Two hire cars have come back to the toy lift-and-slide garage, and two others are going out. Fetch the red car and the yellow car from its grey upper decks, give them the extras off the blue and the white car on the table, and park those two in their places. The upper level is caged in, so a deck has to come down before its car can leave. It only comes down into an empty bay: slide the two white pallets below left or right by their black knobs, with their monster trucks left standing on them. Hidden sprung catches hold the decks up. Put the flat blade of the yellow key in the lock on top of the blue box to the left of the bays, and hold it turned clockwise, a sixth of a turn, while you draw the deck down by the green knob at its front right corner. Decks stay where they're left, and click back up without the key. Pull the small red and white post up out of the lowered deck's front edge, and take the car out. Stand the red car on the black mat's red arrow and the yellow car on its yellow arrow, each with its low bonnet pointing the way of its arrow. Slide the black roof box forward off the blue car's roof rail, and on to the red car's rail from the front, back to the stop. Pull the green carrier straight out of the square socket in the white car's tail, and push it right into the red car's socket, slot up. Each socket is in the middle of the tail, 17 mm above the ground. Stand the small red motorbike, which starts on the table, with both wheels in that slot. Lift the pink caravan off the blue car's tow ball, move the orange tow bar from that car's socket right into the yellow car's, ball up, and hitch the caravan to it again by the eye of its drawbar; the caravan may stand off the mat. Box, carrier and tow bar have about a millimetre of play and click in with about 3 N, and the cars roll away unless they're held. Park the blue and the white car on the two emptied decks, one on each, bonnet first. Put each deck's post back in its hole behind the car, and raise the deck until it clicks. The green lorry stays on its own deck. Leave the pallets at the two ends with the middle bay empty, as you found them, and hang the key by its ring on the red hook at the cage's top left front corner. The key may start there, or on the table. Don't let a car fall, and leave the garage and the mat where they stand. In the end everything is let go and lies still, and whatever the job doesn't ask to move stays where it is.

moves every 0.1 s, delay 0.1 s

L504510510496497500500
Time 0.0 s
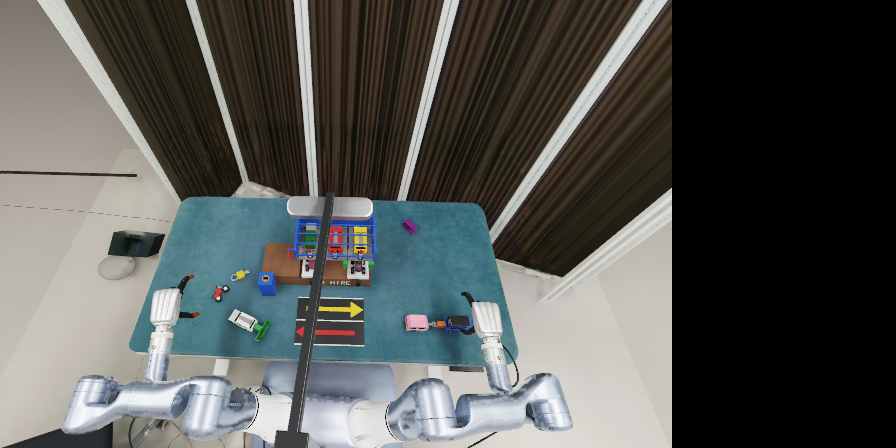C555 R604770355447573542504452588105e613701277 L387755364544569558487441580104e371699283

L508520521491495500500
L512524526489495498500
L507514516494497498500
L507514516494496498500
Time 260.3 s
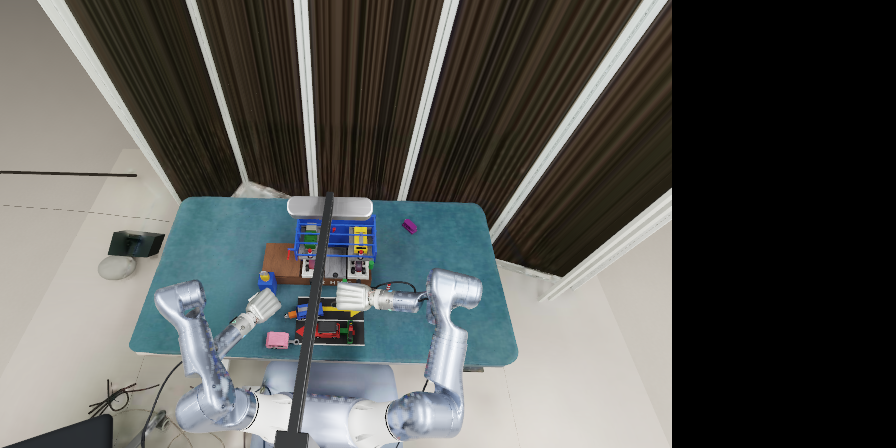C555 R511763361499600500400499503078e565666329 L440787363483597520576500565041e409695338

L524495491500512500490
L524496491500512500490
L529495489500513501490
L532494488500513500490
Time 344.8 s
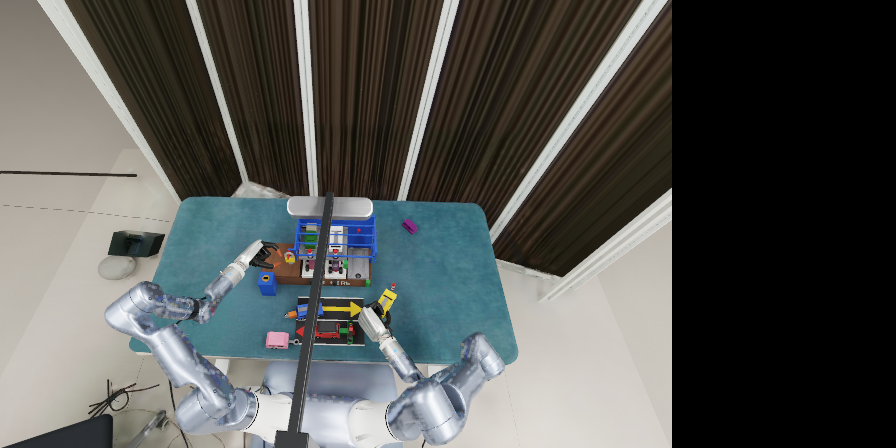C555 R539785363539572558417500556040e594726306 L454749393593536497502504600022e395672324

R512526484500511500490
R506516491500507500490
R504512493500505501490
R505513493500505501490
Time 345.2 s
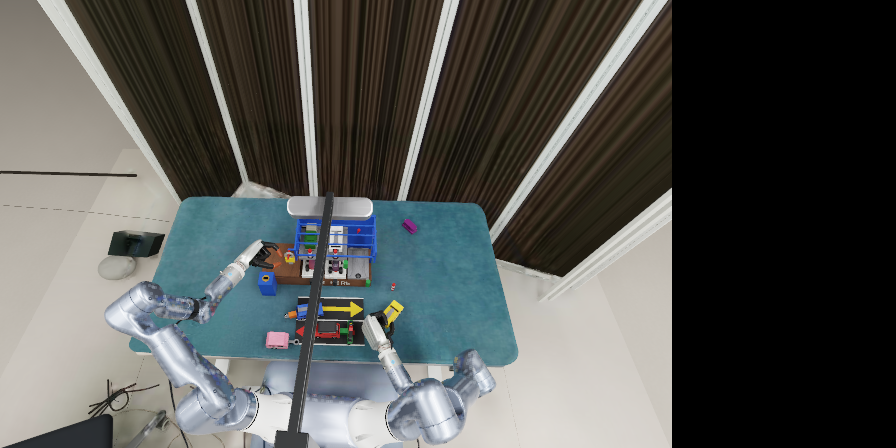C555 R544794358547572552425500566040e590735299 L454749393593536497502504600022e395672324

R505514493500505500490
R503511494500505500490
R501507496500503501490
R500506498
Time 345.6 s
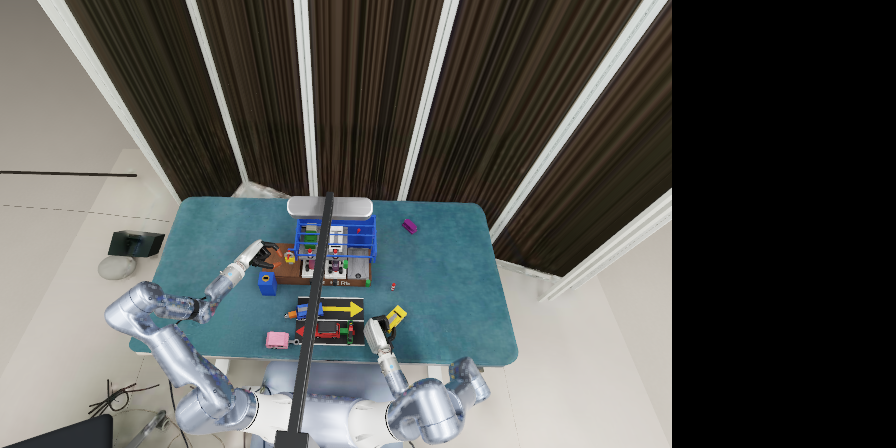C555 R546798355550572548430501571040e588740295 L454749393593536497502504600022e395672324

R500506499
R499507498501501500490
R498507498
R498507498
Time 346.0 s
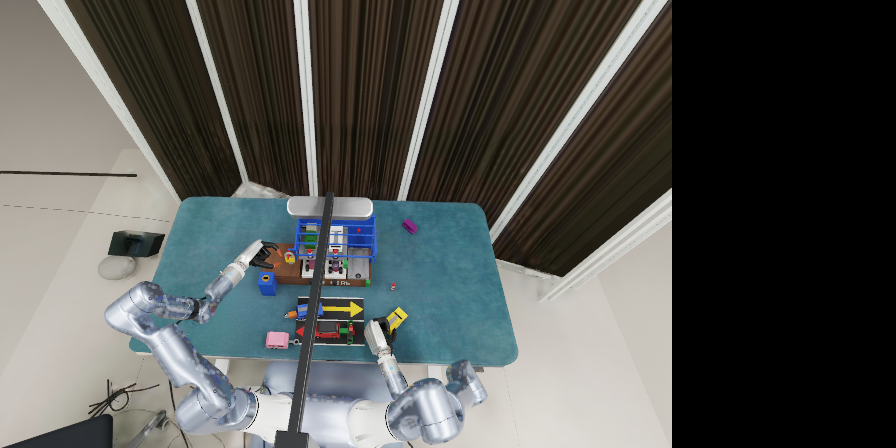C555 R547801355551572548431500572040e586742294 L454749393593536497502504600022e395672324

R499505499
R499503499
R498501500
R497500499
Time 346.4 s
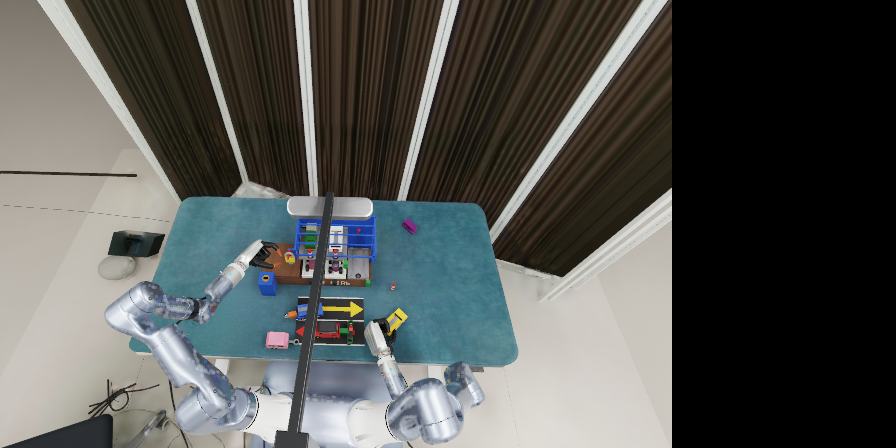C555 R547803355551571548431500573040e585743293 L454749393593536497502504600022e395672324

R497500499
R497500499
R497500499
R498500499
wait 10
R499500500500500500523
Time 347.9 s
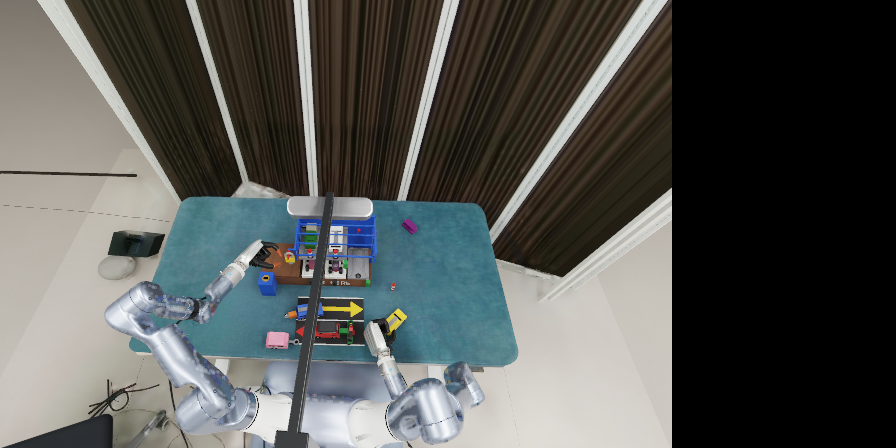C555 R547803354550572548431500572040e585743293 L454749393593536497502504600022e395672324

R499500500500500500523
R500500500500500500511
hold
hold
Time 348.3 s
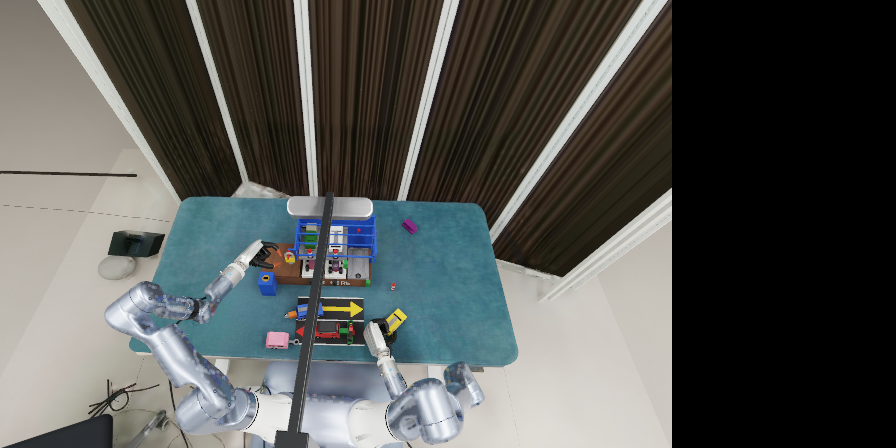C555 R546803354550572548431500572051e585743293 L454749393593536497502504600022e395672324

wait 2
R496489496500501500507
R491478492499501501507
R487476497495502508505
R486479505492503513500
R484483511491502515500
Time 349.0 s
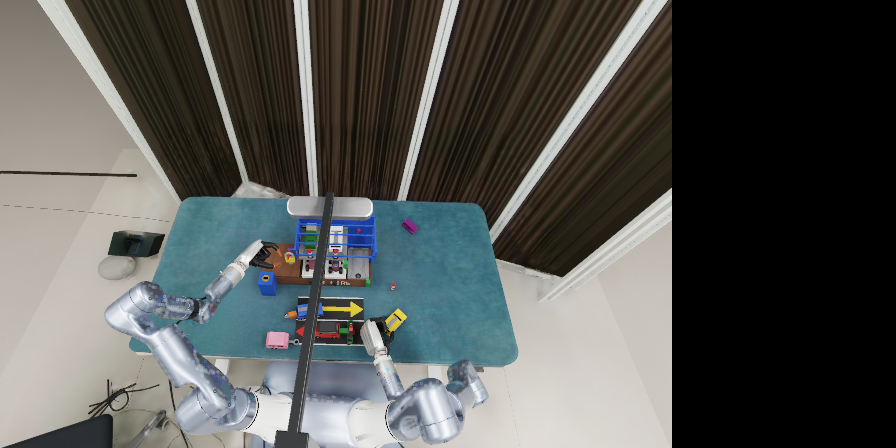C555 R542795353546577544433498574055e587740294 L454749393593536497502504600022e395672324

R485487512490502516500
R486490513490503516500
R486490514490503516500
R483491514491503515500
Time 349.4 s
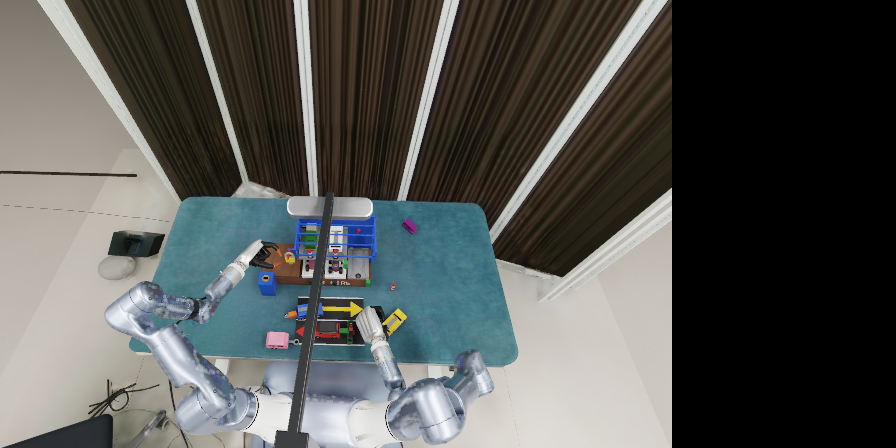C555 R536791358527591531437493578055e590735300 L454749393593536497502504600022e395672324

R482492514491504515500
R478493512490504516500
R477493513491504515500
R474493512491505515500
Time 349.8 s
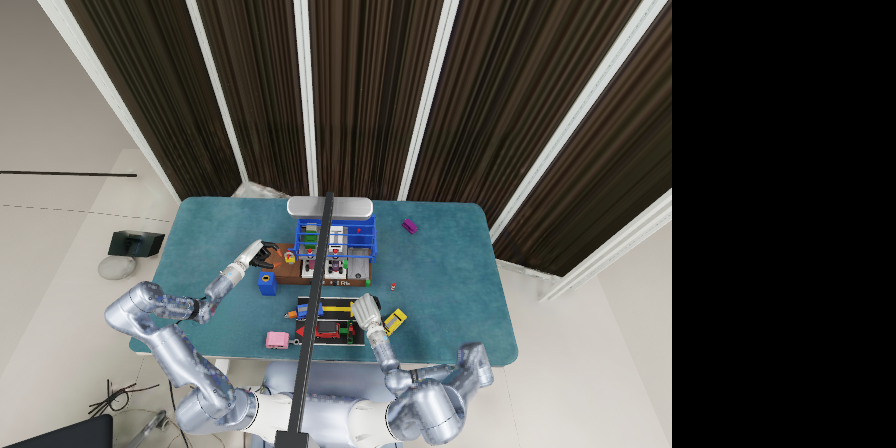C555 R528788363507598517444490583055e590732304 L454749393593536497502504600022e395672324

R472494511491506515500
R467495510490506516500
R467497509490506516500
R467498508491506516500
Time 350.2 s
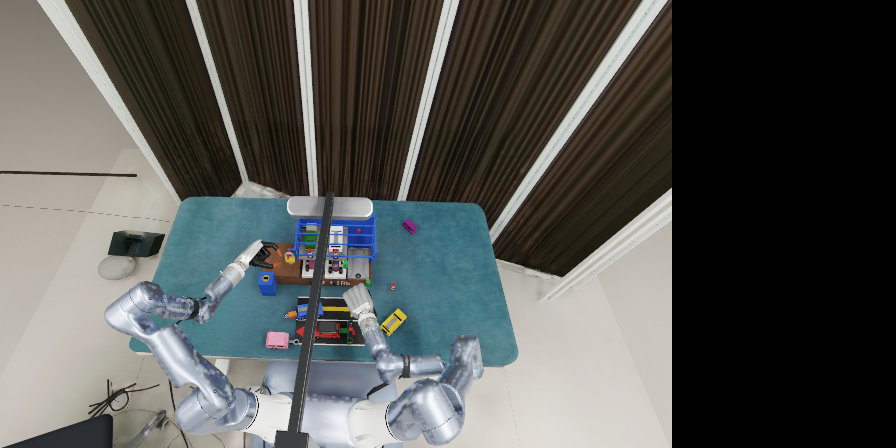C555 R517786367485599504455490589055e585733309 L454749393593536497502504600022e395672324

R467500507491506515500
R467503506491506515500
R467504505491507516500
R467507502491507515500
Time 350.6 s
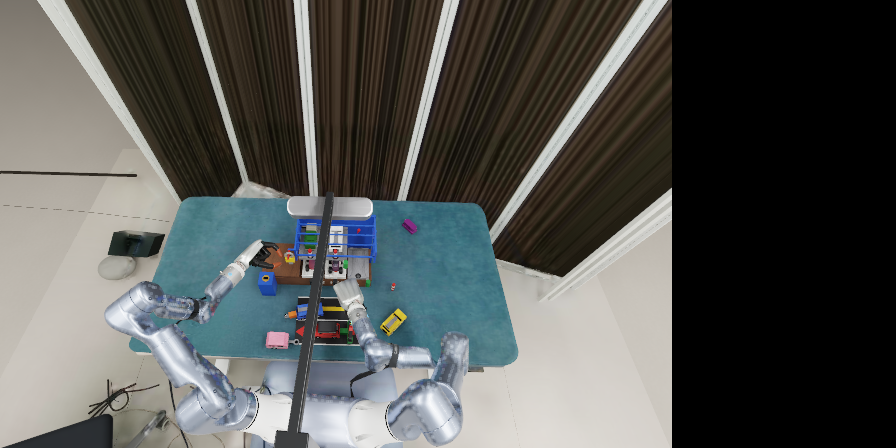C555 R504787371463593494466492594056e578736311 L454749393593536497502504600022e395672324

R466509501492506515500e478506506
R467511499492506515500e480504506
R473512499494505512500
R479510498495504509500
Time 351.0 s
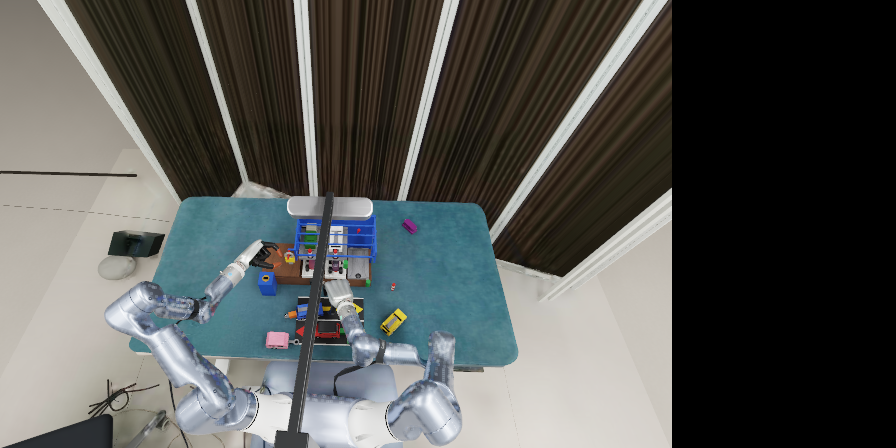C555 R492790371442581489476496597056e570739313 L454749393593536497502504600022e395672324

R483509499496502506500e489498507
R486508499497502505500e490493512
R491508499499501502500
R495507501499501501500
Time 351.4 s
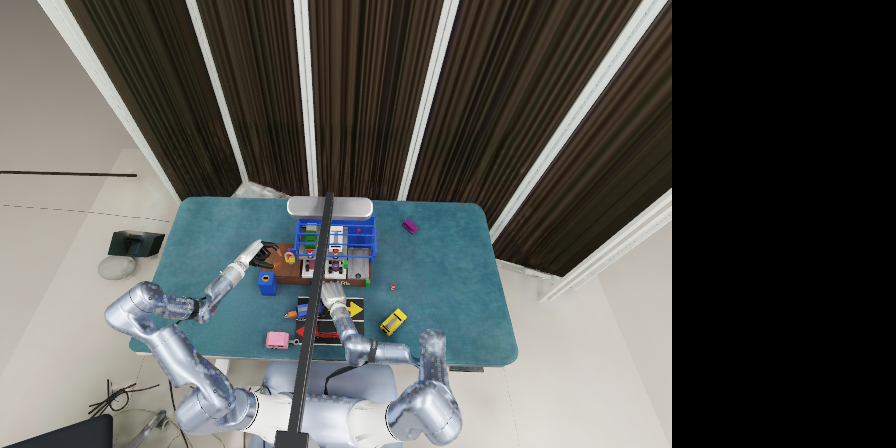C555 R485793371434574488481499598056e565740314 L454749393593536497502504600022e395672324

R493506500499500502500
R492505499499500502500e493492510
R493505499499501502500e492490513
R496505501
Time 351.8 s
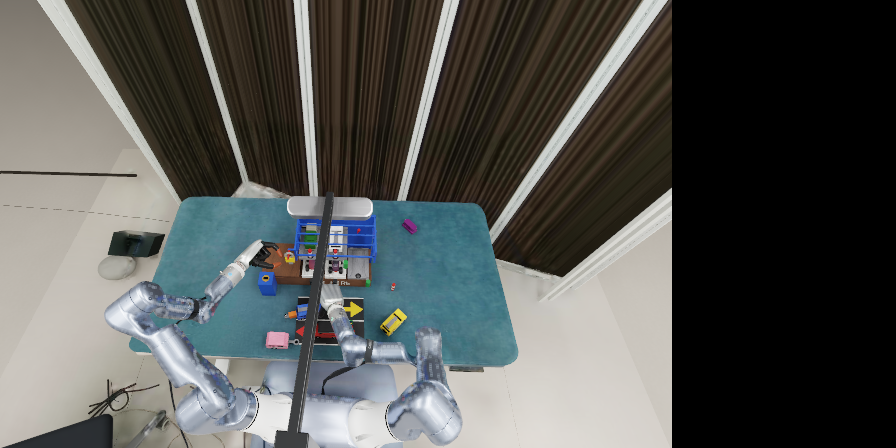C555 R481795370431571487482500598056e563739316 L454749393593536497502504600022e395672324

R498505501499501500500
R498503500
R498501500e498495505
Re499495505
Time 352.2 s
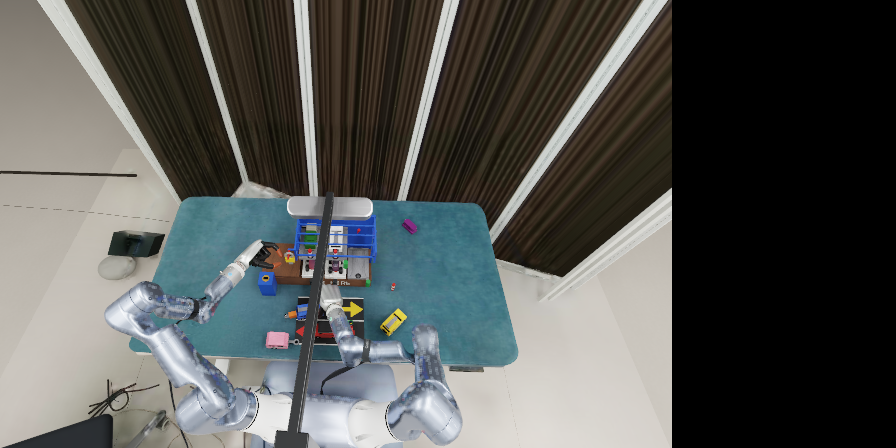C555 R480797370430571488483500599056e561738317 L454749393593536497502504600022e395672324

hold
R502501501
R502501501
R501500501
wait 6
R498504501
R496508500500499500500
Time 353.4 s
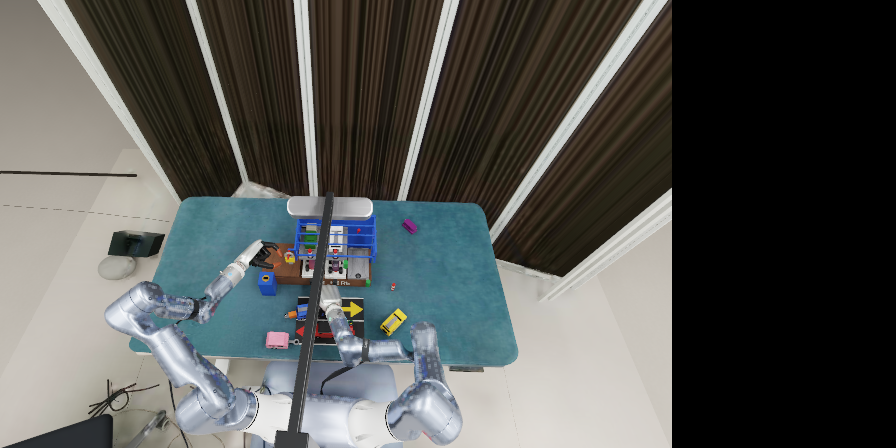C555 R480797371431571488483500599056e560737319 L454749393593536497502504600022e395672324

R493508498
R494506497e493493508
R494506497500498501500e492491510
R497507499
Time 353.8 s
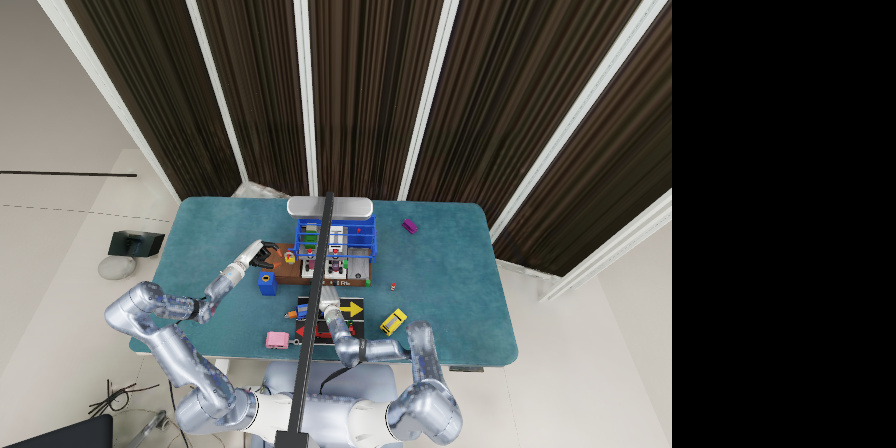C555 R478800370430570487482501598056e558737320 L454749393593536497502504600022e395672324

R498506500
R496504499
R495504497e492493507
R496502498500499500468e493493507
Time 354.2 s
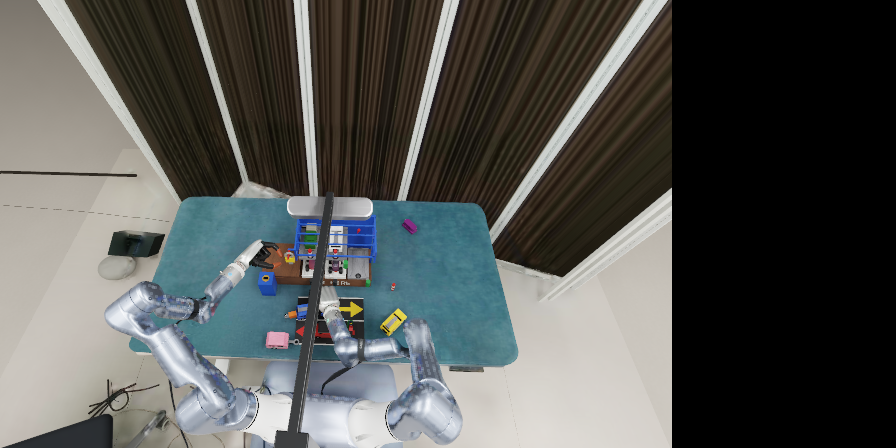C555 R477802371430570486481500598056e557736321 L454749393593536497502504600022e395672324

R500501500501498498468
R501500501501500499489
R500500500500500500492
R500500500500500500492
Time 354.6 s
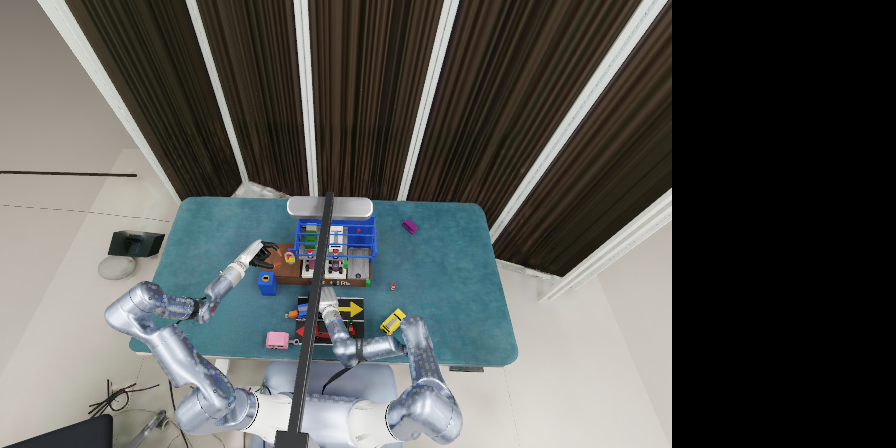C555 R477802370431571486481500598040e555734322 L454749393593536497502504600022e395672324

R499501499500500500492
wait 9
L496514495500499505511
L491527490500497511511
L491529488499497510507
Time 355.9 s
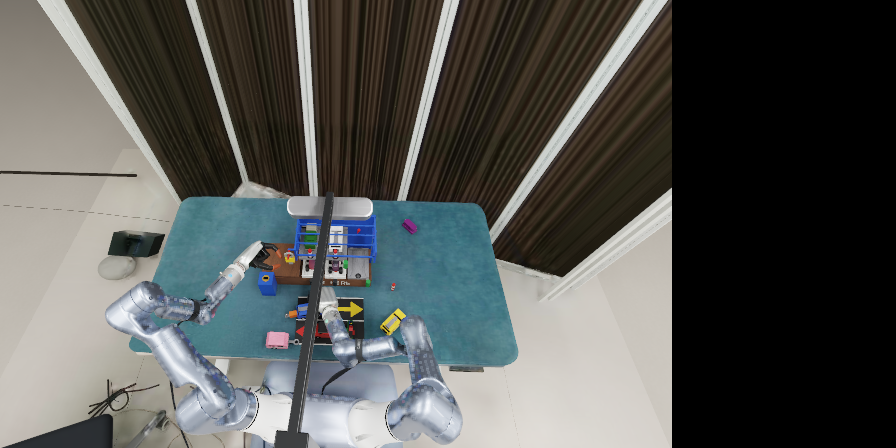C555 R477802370431571486481500598040e555734322 L452753391591542498501503600027e395673325

L494527488499497509505
L496530486499497510500
L498528486499497509500
L501526485499496509500
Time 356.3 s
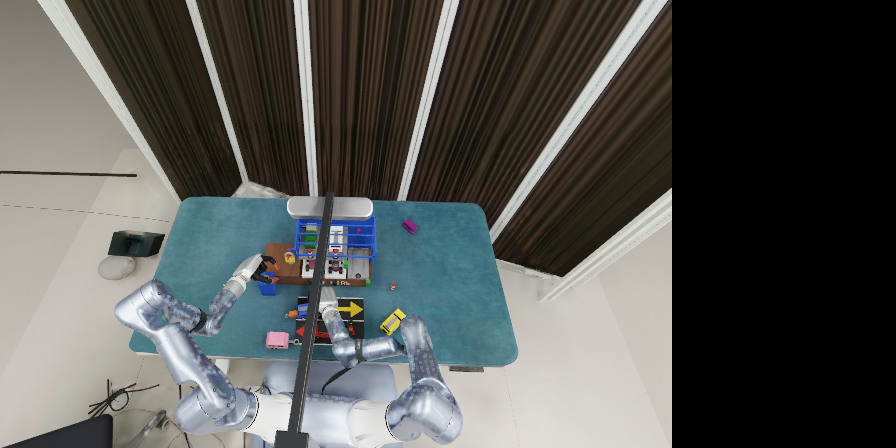C555 R477802370431571486481500598040e555734322 L449765386583556501497503600030e397678329

L505528483498496510500
L506527483498496509500
L507526483499496509500
L508528482499496510500
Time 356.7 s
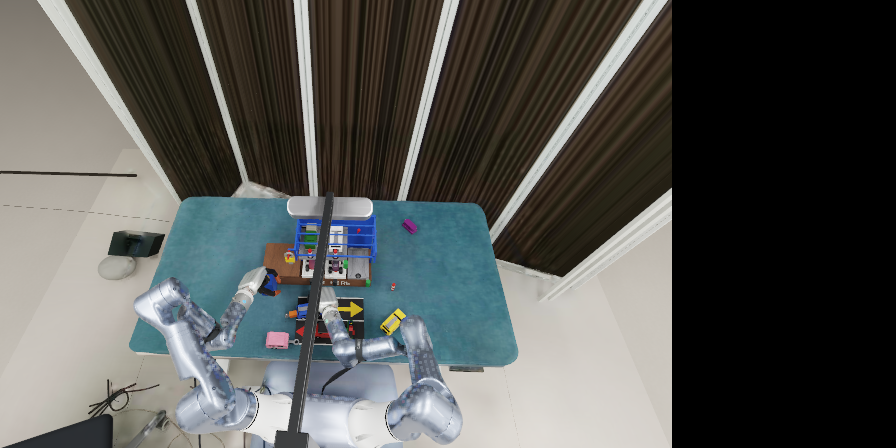C555 R477802370431571486481500598040e555734322 L450776380573568504491503600030e402687334

L509526483498497509500
L510525484499496509500
L510525485500496510500
L510523486500497509500
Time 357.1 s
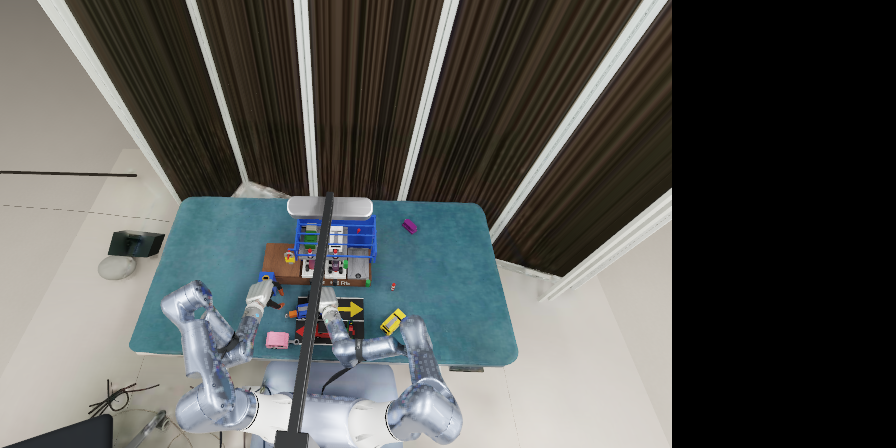C555 R477802370431571486481500598040e555734322 L453787372562579507486502599030e411701339

L505513493500498505500
L505511496500499503500
L505512498501499503500
L507513495500499502500
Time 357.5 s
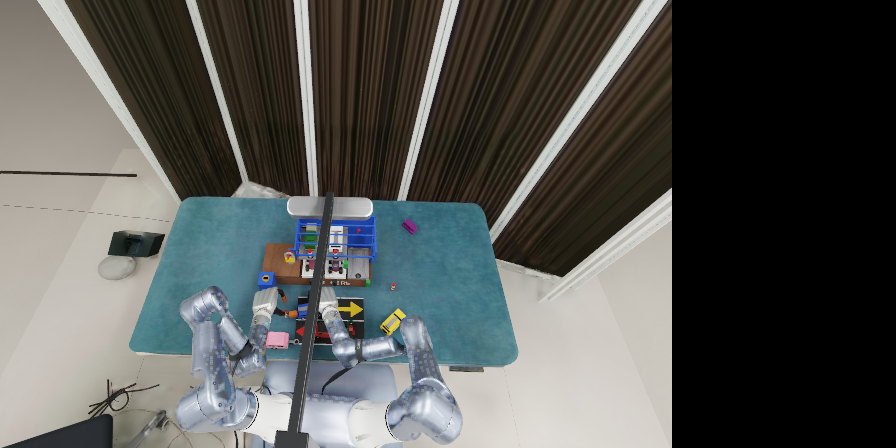C555 R477802370431571486481500598040e555734322 L455794369555583509483501599030e417710339

L504510497500499502500
L503507498500499502500
L504506498
L504506498500500502500
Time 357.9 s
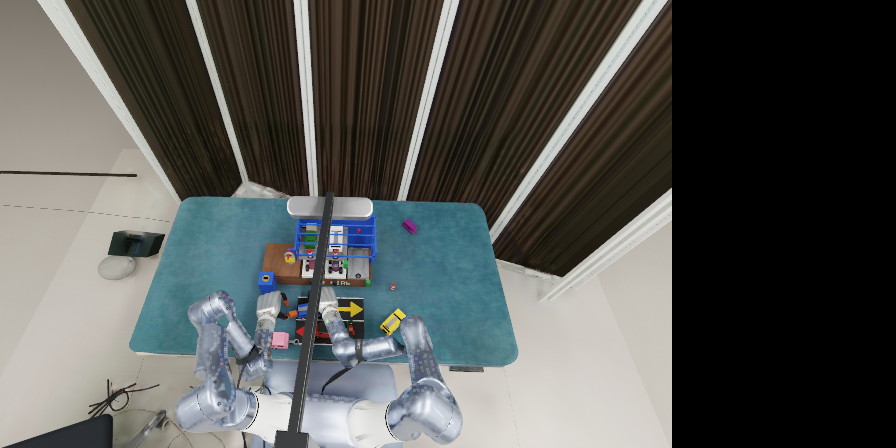C555 R477802370431571486481500598040e555734322 L457798368552585510482500598030e421715339

L503507498
L504506499500499501500
L502504499
hold
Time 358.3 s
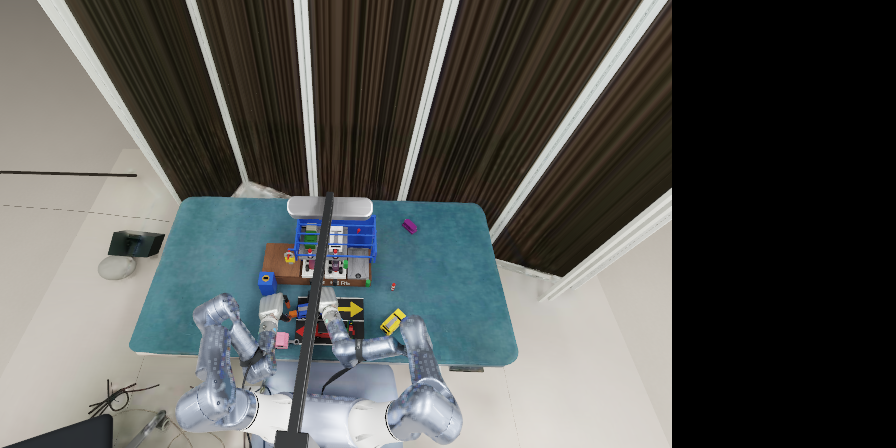C555 R477802370431571486481500598040e555734322 L458800367550586510481500598030e423718338

hold
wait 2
L503505500
L505510501
L505511500
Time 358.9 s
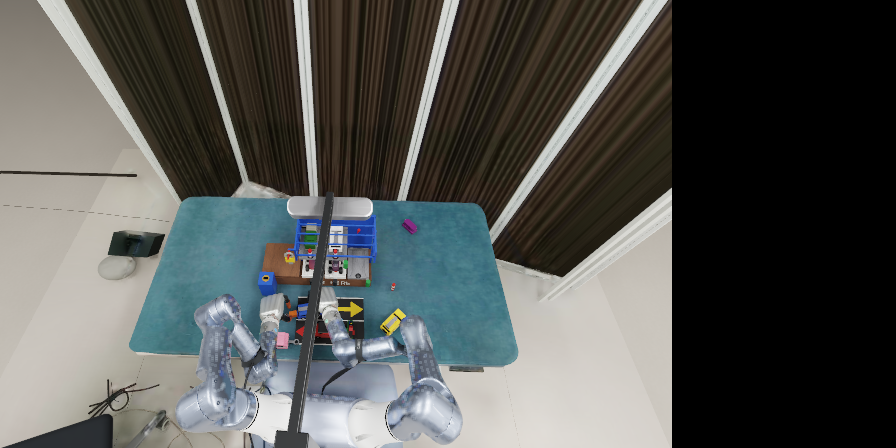C555 R477802370431571486481500598040e555734322 L458802368550586510481499598030e424719338

L504509500
L503507500499500501500
L503506500
L503506500
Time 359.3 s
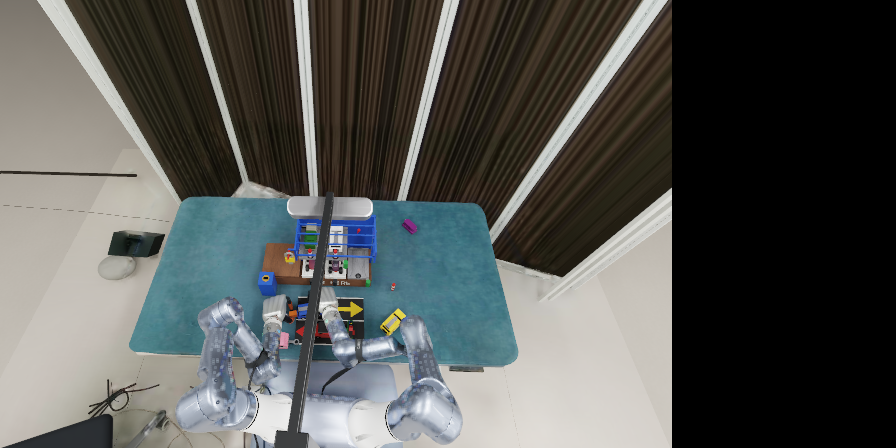C555 R477802370431571486481500598040e555734322 L460805368549586510481500598030e425722337

L503506500
L503505500
L502504499
L501502499500500500473
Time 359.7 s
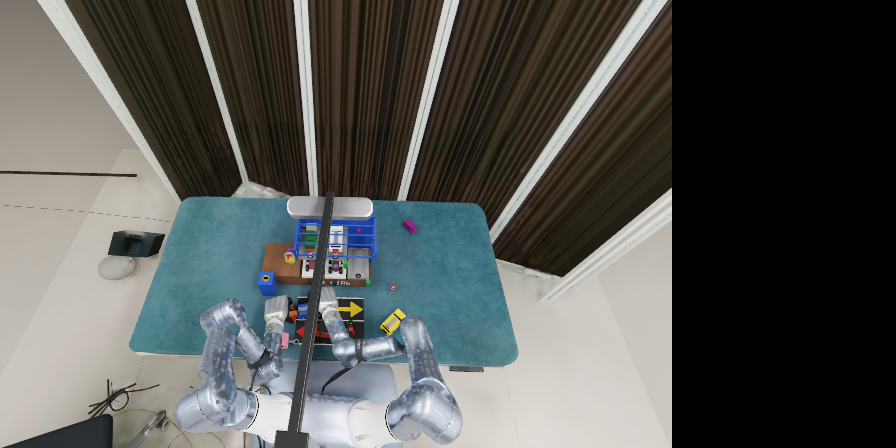C555 R477802370431571486481500598040e555734322 L461807368549586510481500598030e426723337

L500501500500500500473
L500500500500500500491
L500500500500499500495
L500500500500499500495
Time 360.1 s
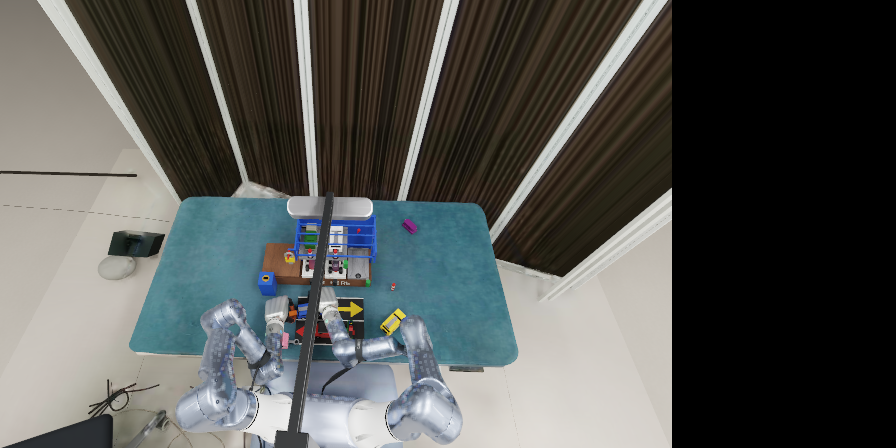C555 R477802370431571486481500598040e555734322 L461807368549586510481500598016e426723337

L500500500500500500495
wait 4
L497500499
L495500499
L491500498
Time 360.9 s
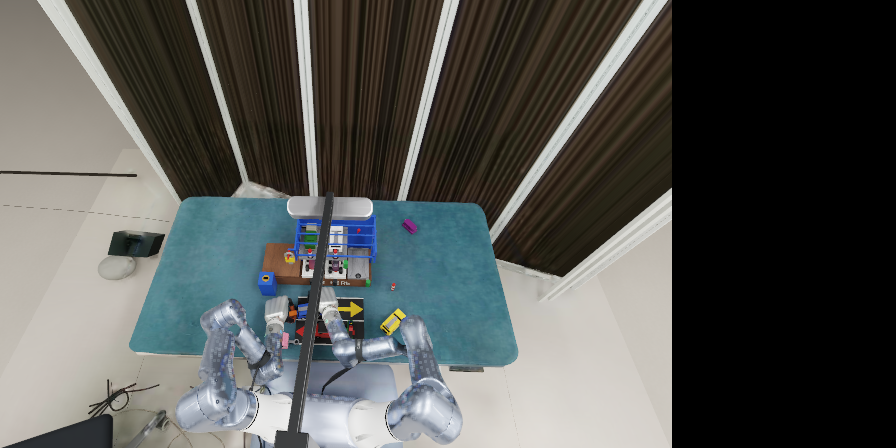C555 R477802370431571486481500598040e555734322 L461808368550586510481500598016e426723336

L487500497
R502499501 L480500497
R504499503 L474500497
R506500505 L477500499500498503490
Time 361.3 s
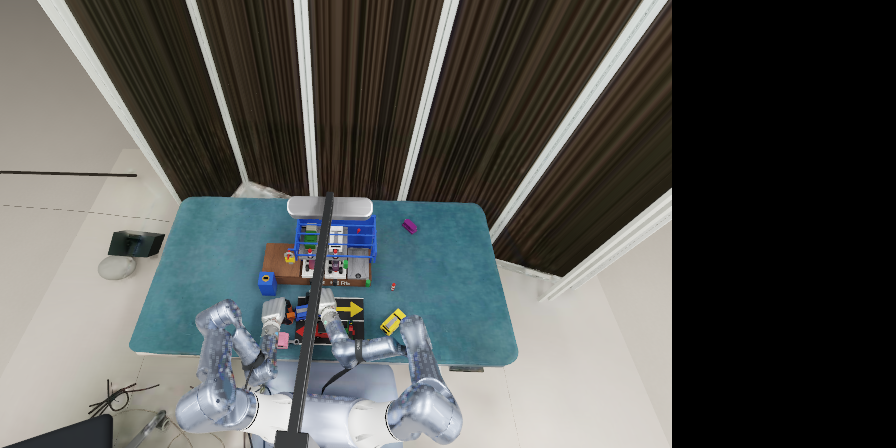C555 R475802369430570485479501598040e555734322 L458807366552585508482501598016e423723336

R505500506 L479500499501498503490
R503499504 L484499498
R503499504 L485500497
R503500503 L492500498
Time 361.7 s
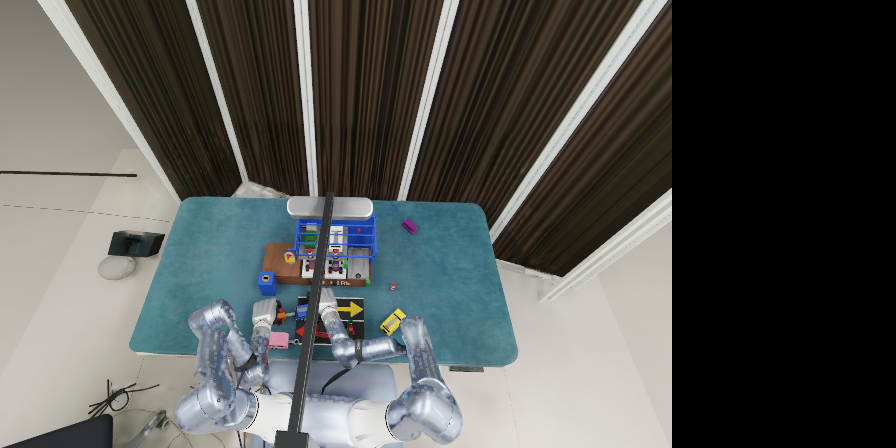C555 R476802369430570485480500598040e555734322 L450807366549587510480500598016e419722336

R503500503 L492493498
R503499503 L491486497
R503499504 L492489499
R503500503 L497496500
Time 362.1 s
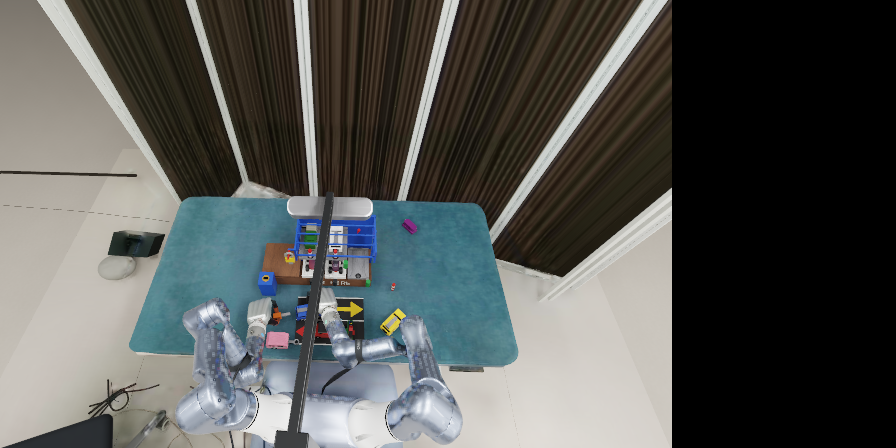C555 R476802369430570485480500598040e555734322 L447804365549587510481500598016e416720336

R503500503
R503499503
R503499503
R503500503
R503500503
R503499503
R503499503
R503500503
R502500503
R502499503
R503499503
R506491504500500500490
R510482504500499500490
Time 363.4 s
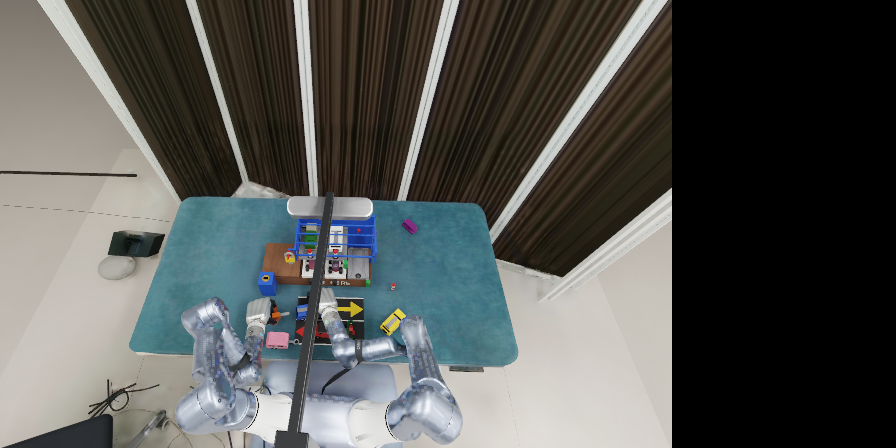C555 R477802369431571485480501598040e556734323 L446804365549587510481500598016e416719336

R520477507501497501490
R528477508502495501490
R526483508502496500490e529477508
R525483506501496500490e528476506
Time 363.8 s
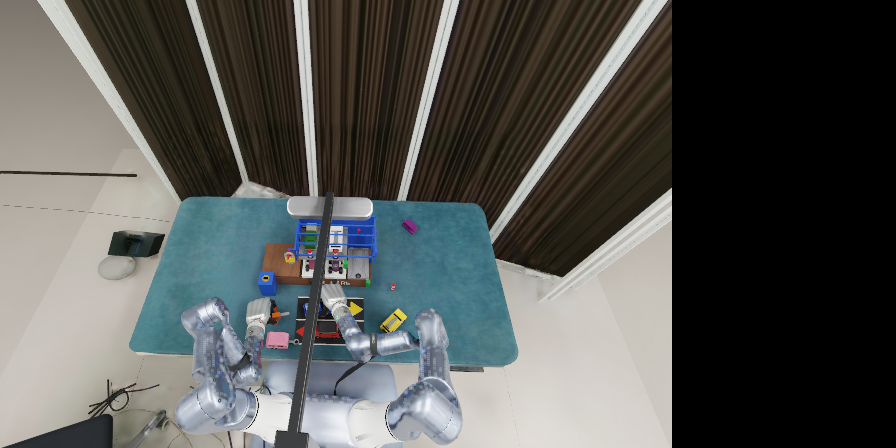C555 R485795370432571482476501597040e567727325 L446804365549587510481500598016e416719336

R529483505501494500490
R535482507501495501490
R522488505502497500490
R521489501502496500490
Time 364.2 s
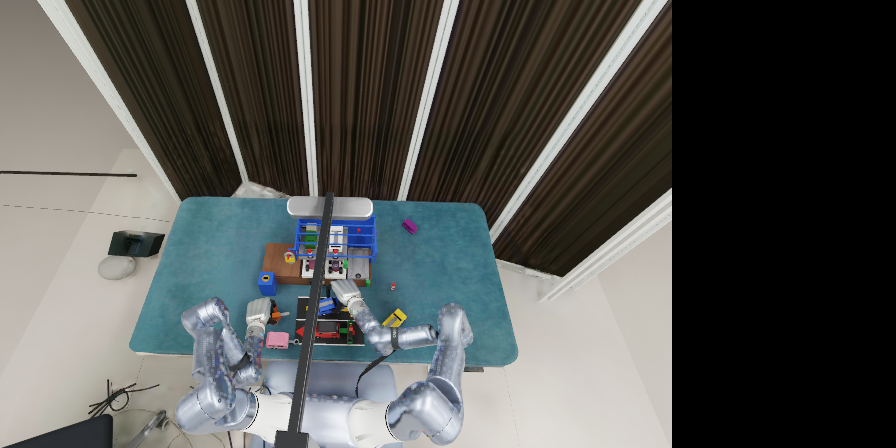C555 R497790371433571478469501595040e579718324 L446804365549587510481500598016e416719336

R526488496501495501490
R538487500501496500490
R523491500501497500490
R522492497501497500490
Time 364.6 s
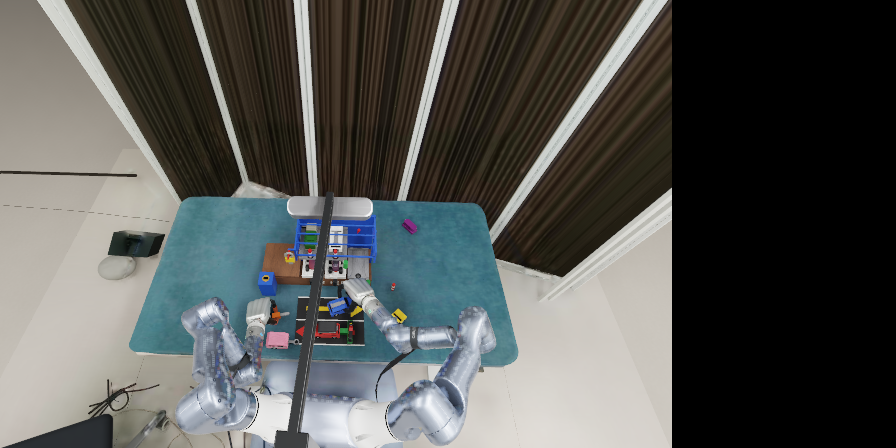C555 R507787370434571474464501593040e590712319 L446804365549587510481500598016e416719336

R526490492501495501490
R536490493501495499490
R522493497501497499490e516486486
R521494495501497500490
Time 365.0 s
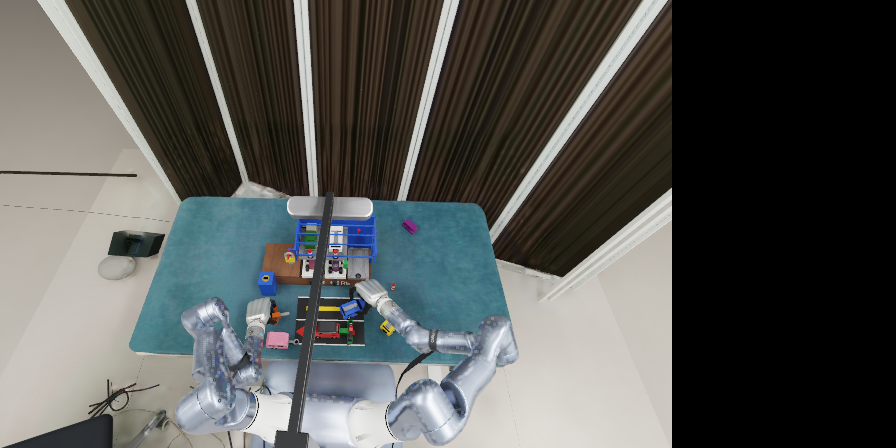C555 R518785366436570470459501591040e599707311 L446804365549587510481500598016e416719336

R527493490502496500490
R537494490502496499490
R521494495
R523497495501498499490e512498475
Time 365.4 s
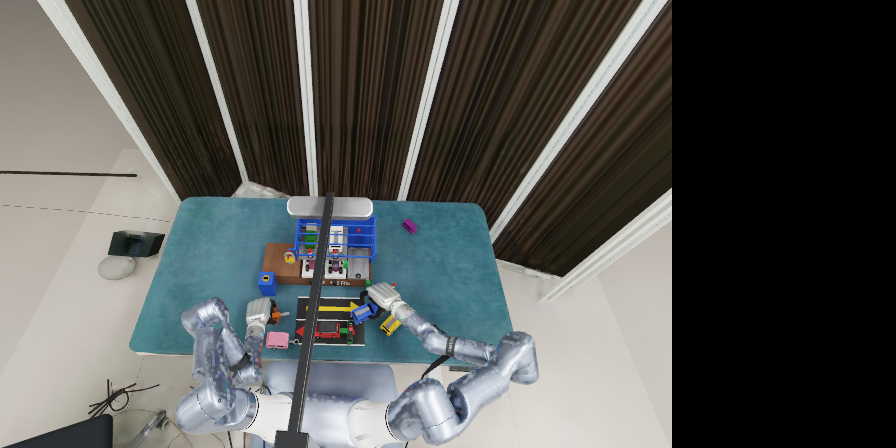C555 R528783362436570467455501589040e607705299 L446804365549587510481500598016e416719336

R528495490501496500490
R537499492502496497490
R526501496502498497490
R513500499503497496490
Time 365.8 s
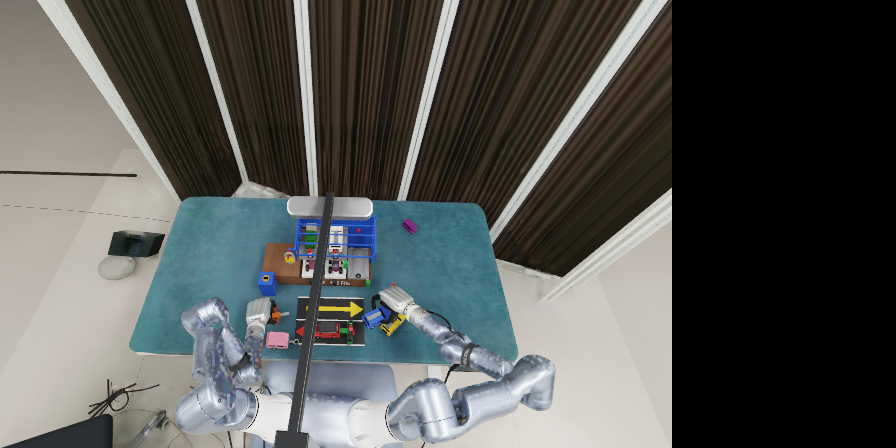C555 R537783357436568464452501588040e611704289 L446804365549587510481500598016e416719336

R517500496502497498490
R528500492502495499490
R538503490502493497490
R524502494502495498490
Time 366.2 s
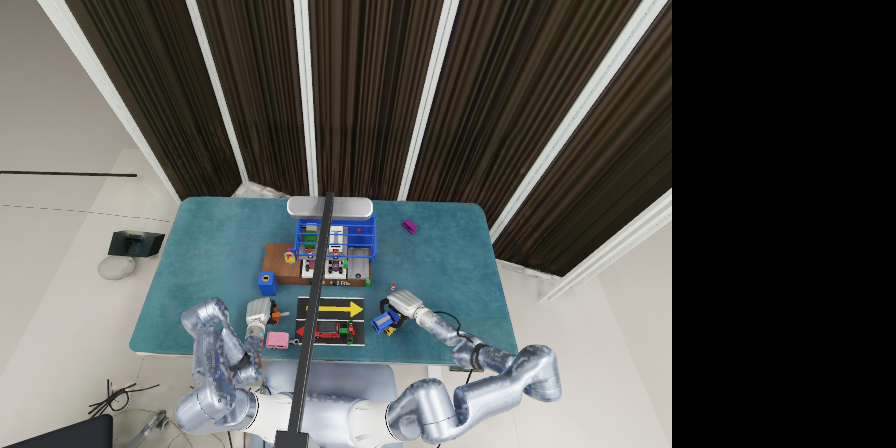C555 R545783354438569462448501585040e611696292 L446804365549587510481500598016e416719336

R522505495502495498490
R526508493501494500490
R535512492501493499490
R520507495502495499490
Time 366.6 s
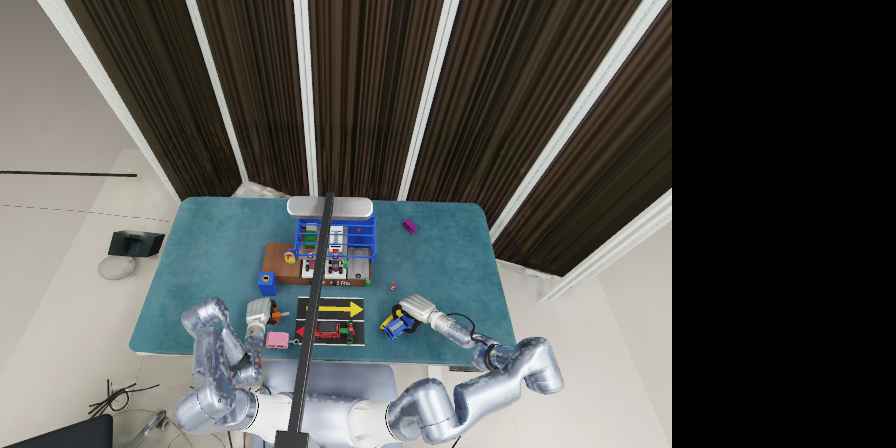C555 R557787350442570458443501582040e610693294 L446804365549587510481500598016e416719336

R516510496502495499490
R519515495501493501490
R525520495500493499490
R514512497501495499490
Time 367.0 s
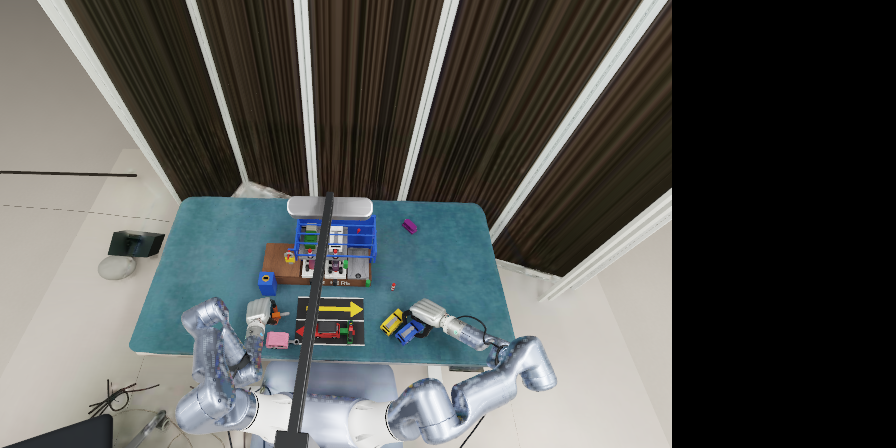C555 R566792348445570455437501578040e609698296 L446804365549587510481500598016e416719336

R510509498501496500490
R509510497500496501490
R510511497500496500490
R507508498500496500490
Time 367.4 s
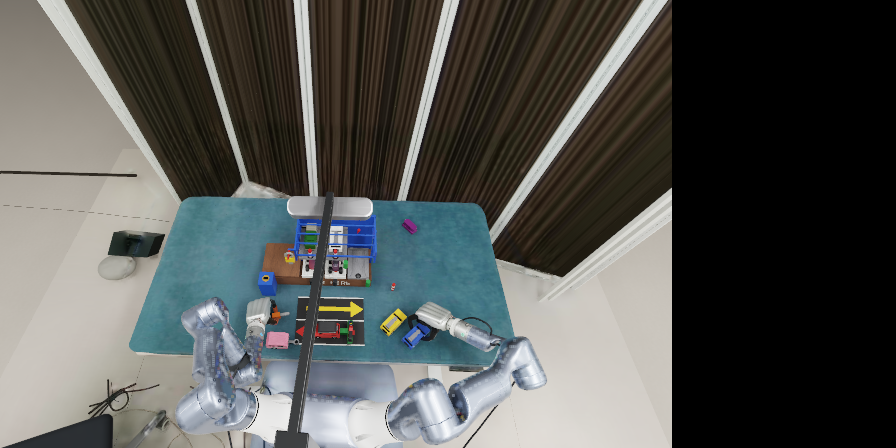C555 R571797347448570452433501574040e607705298 L446804365549587510481500598016e416719336

R504505499
R501505499
R500505499
R500506499
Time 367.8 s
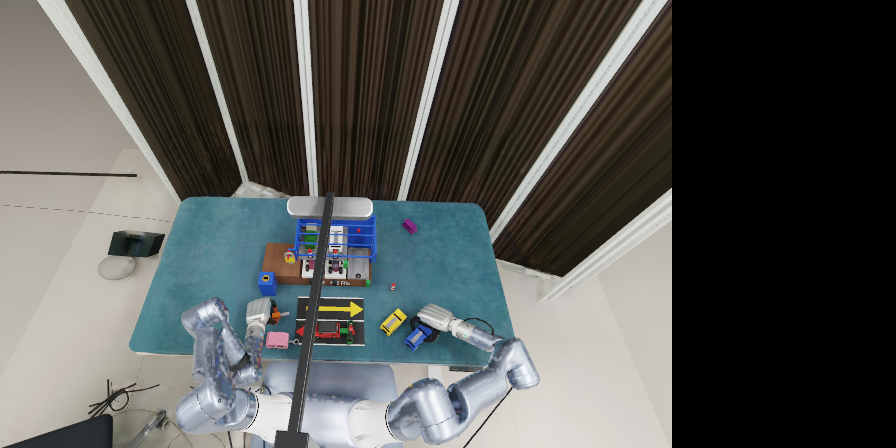C555 R573800346449571451432501573040e606709299 L446804365549587510481500598016e416719336

R501507499
R501507498
R500505498
R499502498
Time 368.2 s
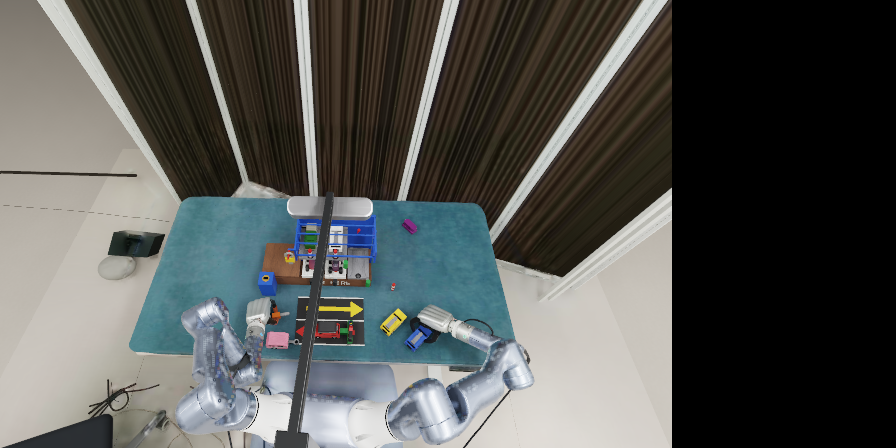C555 R573802346449571451431501573040e605713299 L446804365549587510481500598016e416719336

hold
hold
hold
R500500499500499500523
R500500499500499500523
